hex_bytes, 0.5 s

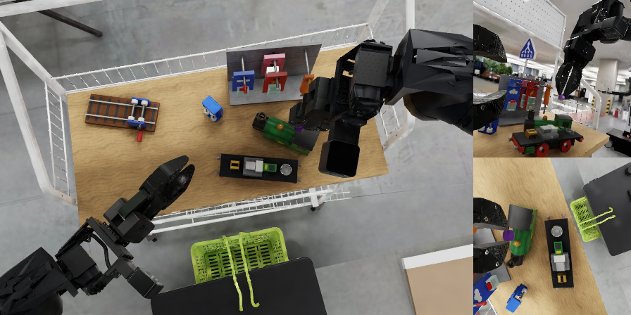R 123 802 256, -22 98 6, -96 -22 15, 17. L -89 782 174, 70 -4 72, 15 98 -9, 46. Camera 979, 0 97 23, 100 0 0

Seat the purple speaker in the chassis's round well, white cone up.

935ABC755692B2783EFFF8637CD87282C8B6B2D8F5
